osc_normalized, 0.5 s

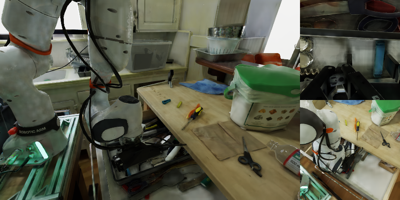R 322 -112 -177, -1 0 -100, -98 -19 1, 56. Camera 272 -544 379, 25 86 -45, 96 -27 2

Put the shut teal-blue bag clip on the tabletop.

[-0.001, 0.000, 0.000, 0.000, 0.000, 0.000, -0.27]
